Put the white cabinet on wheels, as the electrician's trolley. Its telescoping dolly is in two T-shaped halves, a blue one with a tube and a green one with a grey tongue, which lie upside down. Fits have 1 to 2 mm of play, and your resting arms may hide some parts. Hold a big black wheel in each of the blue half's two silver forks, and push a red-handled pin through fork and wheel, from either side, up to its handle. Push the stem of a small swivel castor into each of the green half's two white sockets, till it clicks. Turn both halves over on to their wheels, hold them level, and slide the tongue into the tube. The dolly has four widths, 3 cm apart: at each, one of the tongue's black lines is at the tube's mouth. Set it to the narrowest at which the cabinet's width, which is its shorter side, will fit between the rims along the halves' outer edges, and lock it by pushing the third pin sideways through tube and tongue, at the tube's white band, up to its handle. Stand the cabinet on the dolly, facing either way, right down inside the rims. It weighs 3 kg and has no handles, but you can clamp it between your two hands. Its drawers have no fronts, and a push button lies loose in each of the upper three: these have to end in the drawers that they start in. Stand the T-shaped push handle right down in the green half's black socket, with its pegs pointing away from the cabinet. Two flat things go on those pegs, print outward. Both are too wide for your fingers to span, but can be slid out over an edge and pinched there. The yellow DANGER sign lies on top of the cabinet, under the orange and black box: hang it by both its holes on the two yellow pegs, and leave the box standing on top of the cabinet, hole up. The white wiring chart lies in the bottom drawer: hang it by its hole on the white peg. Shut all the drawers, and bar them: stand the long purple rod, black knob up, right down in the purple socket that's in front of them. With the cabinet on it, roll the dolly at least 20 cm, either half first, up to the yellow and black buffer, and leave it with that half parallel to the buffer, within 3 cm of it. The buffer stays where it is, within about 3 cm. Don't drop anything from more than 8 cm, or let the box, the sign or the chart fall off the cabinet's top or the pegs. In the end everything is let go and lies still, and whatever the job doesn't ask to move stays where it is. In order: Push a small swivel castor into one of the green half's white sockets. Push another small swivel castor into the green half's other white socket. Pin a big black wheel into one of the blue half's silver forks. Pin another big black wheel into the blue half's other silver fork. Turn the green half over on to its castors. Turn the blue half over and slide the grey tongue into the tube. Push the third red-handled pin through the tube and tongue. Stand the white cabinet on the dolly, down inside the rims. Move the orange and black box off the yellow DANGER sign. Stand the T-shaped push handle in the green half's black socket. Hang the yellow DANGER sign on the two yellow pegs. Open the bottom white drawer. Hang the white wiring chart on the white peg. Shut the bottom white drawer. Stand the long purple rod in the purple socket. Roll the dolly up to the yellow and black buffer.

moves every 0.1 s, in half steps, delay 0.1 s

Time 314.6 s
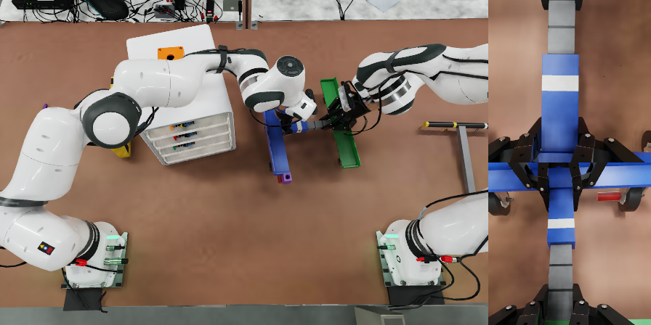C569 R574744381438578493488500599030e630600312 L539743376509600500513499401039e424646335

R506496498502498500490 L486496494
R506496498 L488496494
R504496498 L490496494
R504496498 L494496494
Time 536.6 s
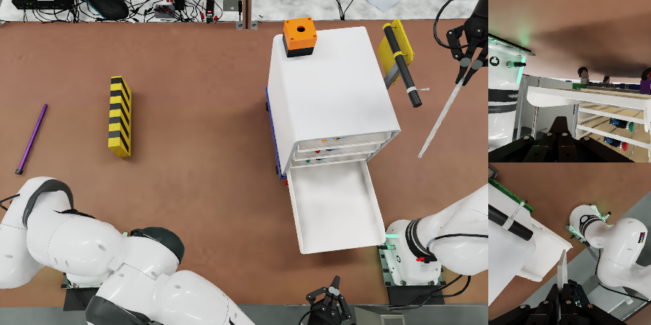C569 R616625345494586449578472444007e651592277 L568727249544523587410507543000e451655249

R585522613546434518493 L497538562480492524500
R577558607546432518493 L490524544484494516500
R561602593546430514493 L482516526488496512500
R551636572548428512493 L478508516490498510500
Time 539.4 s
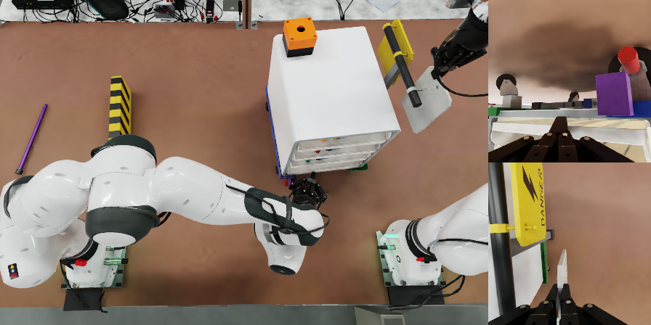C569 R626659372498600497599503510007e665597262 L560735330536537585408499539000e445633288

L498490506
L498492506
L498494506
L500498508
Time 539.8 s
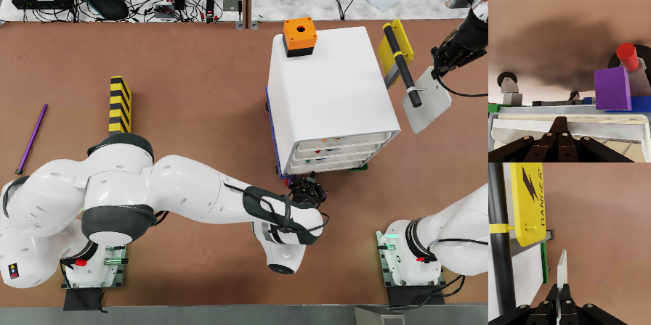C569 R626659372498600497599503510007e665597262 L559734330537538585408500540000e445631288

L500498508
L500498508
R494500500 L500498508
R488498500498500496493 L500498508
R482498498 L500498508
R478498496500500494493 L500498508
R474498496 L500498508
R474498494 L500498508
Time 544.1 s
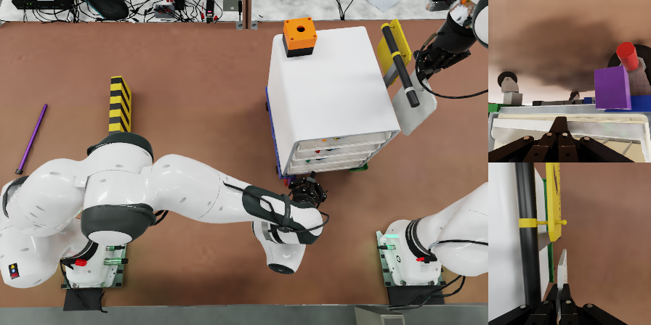C569 R616658370502600497599498511007e663596264 L559734330537538585408500540000e444631289

R492504502 L500498506
R494504502 L500498506
R496502504 L500498506
R498502504 L500498506
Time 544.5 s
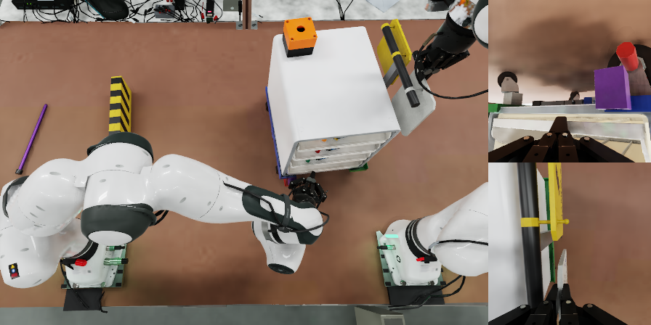C569 R616658369502600497599499511007e663596264 L559734330537538585408500540000e444631289

R498502504 L500498506
L500498506
L500498506
L500498506
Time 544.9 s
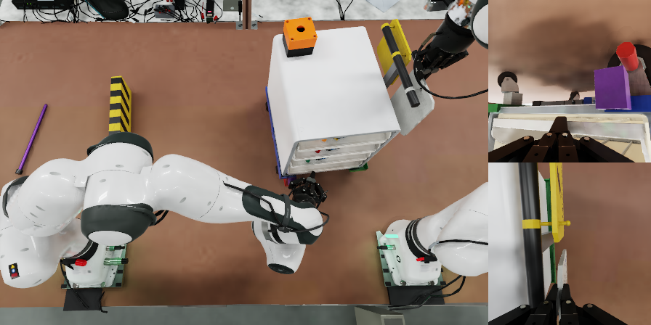C569 R615658370501600497599499511007e662596264 L559734330537538585408500540000e444631289

L500498506
L500498506
R502500500502500500514 L500500504
R502500500502500500508 L500500500500500500500
R502472498502500500508 L488488476
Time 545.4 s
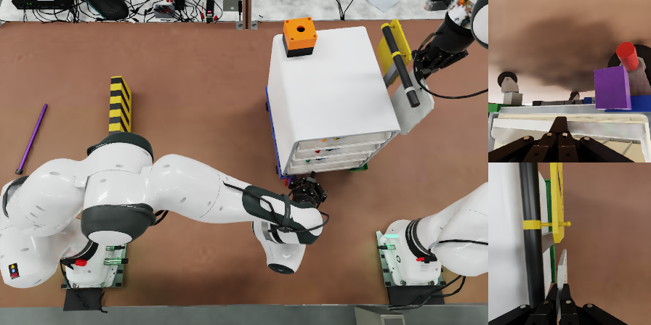C569 R615658370501600498599499511012e662596264 L559734330537538585408500540000e444631289

R502444498 L478478452
R504410498500508506500 L465442420482490484500
R506388496496516512500 L453412390464480466500
R518404502492534526508 L441376385450470456514
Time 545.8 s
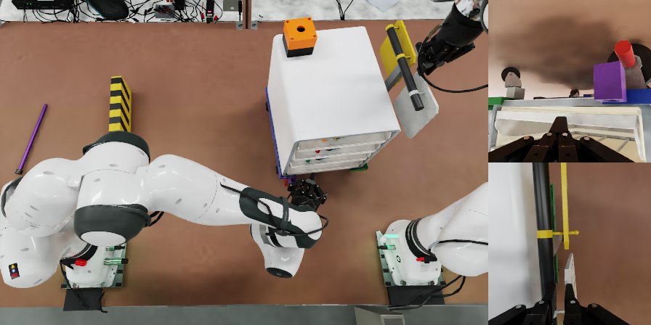C569 R615651371499600499600501509014e662596264 L558730325537539584408506538000e442627288

R528428510488550536508 L433350395444464451505
R540478518482558542514 L425340415442460451509
R546514522476562546507 L421342429440458451500
R544550524472562546513 L414352445440456451508
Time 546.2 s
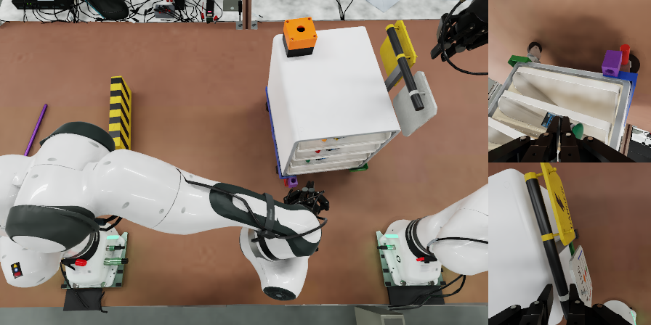C569 R617640372479598497597520484026e663596263 L550707312534550580409538515008e428612284

R540574526470562546507 L412360455440454451500
R536602524466560546512 L406368465442452453508
R532618522462558546507 L402372471442450455500
R530634522456556546512e482490538 L398376481444448455507
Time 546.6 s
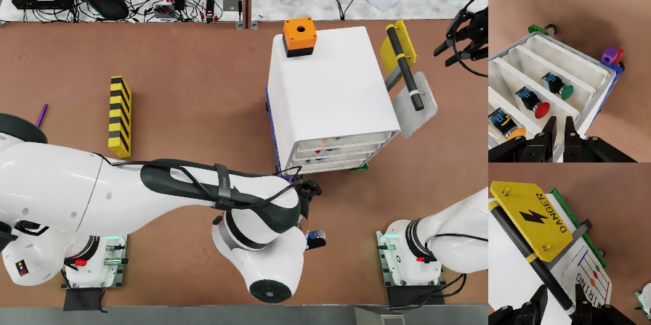C569 R624650377453588493578538450039e664597264 L537684310528564572422559479016e408598278

R528644522454554546507e471484560 L396380489444446455500
R528656524450550544513 L390386501446444456507
R526668528446546542507 L386392509446442458500
R522680528446540540507 L382400519448440460507
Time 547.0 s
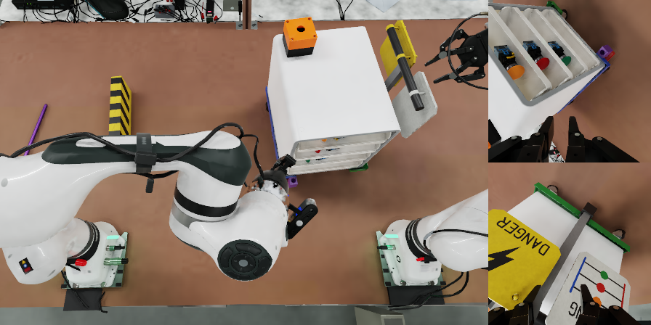C569 R629669380429570492548539421052e661595272 L520665313522576562448562442023e388593269

R516680524446534536500 L378406527448438460500
R510642518460518522500 L416438509462456472500
R498648518458514520500 L412446515464456476500
R484652518452514524500 L404452519460452476500
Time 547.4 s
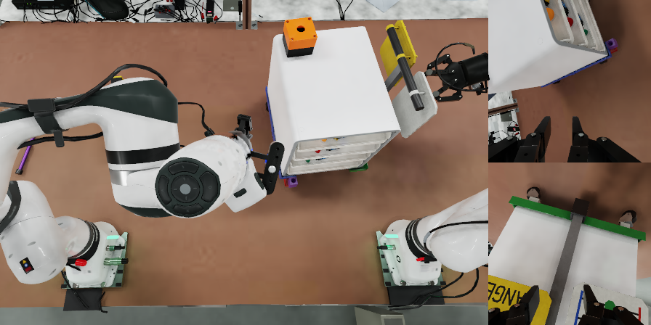C569 R631691383414551493522524405055e647596297 L501652321519583552480555419028e371592262

R468638510454512528500 L388452537454442476508
R456626500458508526500 L376446553454440474508e444514467
R452584494474502518500 L371448561456438476510e454514468
R450540492488498510500 L371454561460440476500
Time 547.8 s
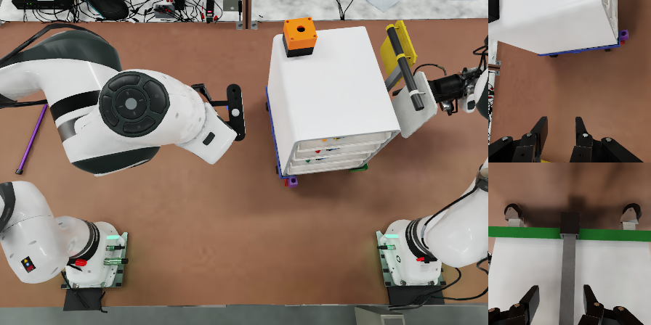C569 R625713385408537491511503401055e634607324 L481645332512590541514540409036e363594258

R460500496498496506500 L377462563462440478500
R468478498502496504500 L383470563462442480500
R474476496 L389476569464444482500
R472478494 L395476575464446484500
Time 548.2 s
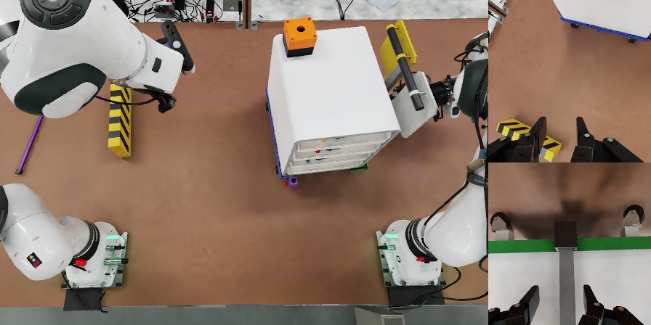C569 R620719384407535488512499401055e630612330 L456641347506595530548523416038e359596254

R476480494 L399476579466446486500
R480480492 L403476585468446488500
R484480492 L413478591470446490500
R486480492 L421482599470446492500
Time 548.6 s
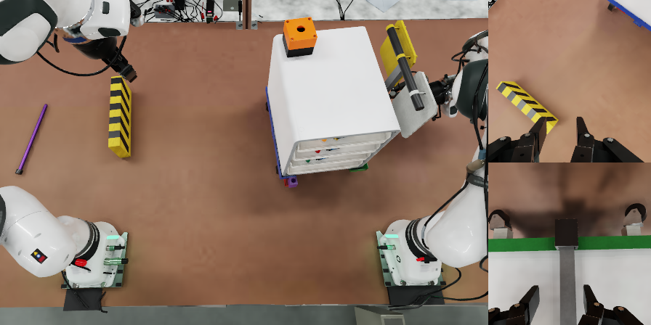C569 R618719384407535488513499401055e630612330 L431640361502598519574511434038e359595255

R488480492 L445484590472454494500
R488480492 L465484580476462494500
R488480492 L491482564480472494500
R490482492 L506478552484478494500
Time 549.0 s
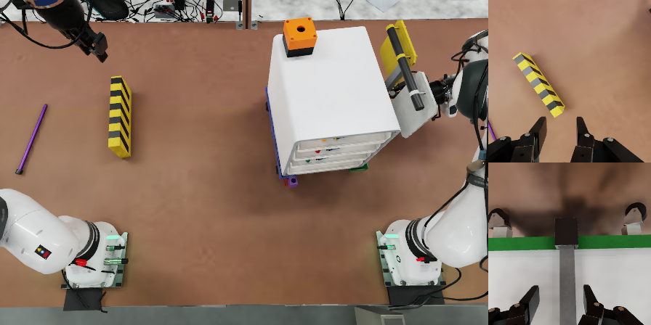C569 R618718384407535487513499401055e630612329 L413640374499600509589505455038e364593261

R496488494 L520476536488486494500
R500492496 L526476528490490492500
R504498496 L532476522490494492500
R504502498 L532476520490496492500
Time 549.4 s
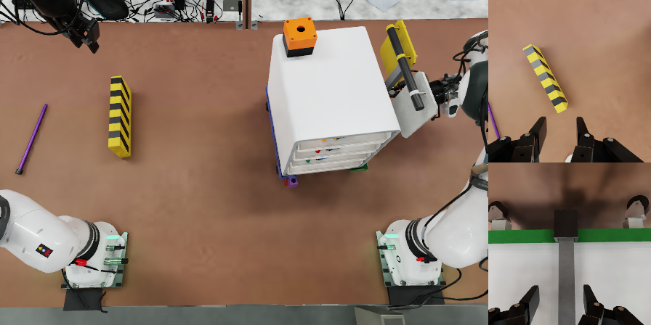C569 R616716384406533489512500401055e630610327 L408639378497600505594505465038e367592267

R504506498 L532478520492496492500
R502506498 L532480522492496492500
R502506498 L496516532496496492500
R502506498 L458552542500496490500
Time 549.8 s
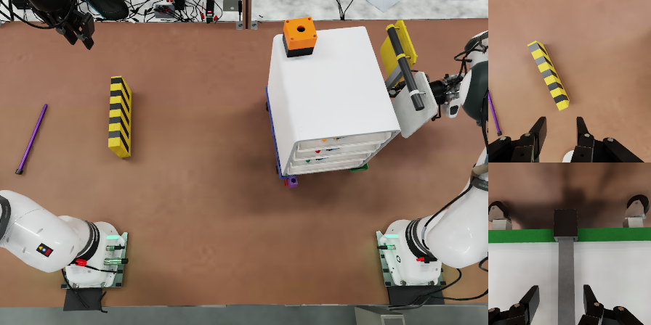C569 R616716384406534489511500401055e630609327 L405638380496600503595505470038e368592268

R502506498 L425580557504498490500
R504504498 L405598565510502490500
R504504498 L395600563512504492500
R504504498 L395598559514504494500
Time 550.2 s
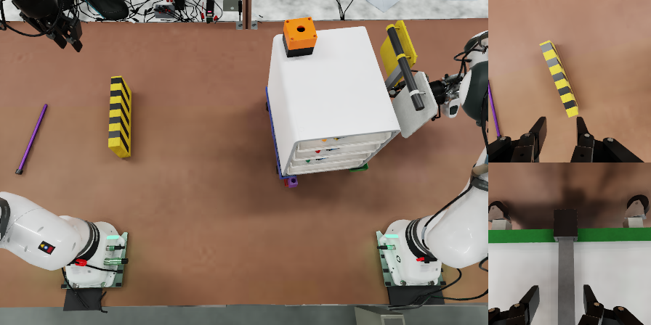C569 R616716384406534489512500401055e630609327 L389650387499600503597502476038e367592269

R504504500 L396592553516504496500
R502504500 L396590553518506496500
R502504500 L396592547518506496500
R502504502 L394592545516504496500
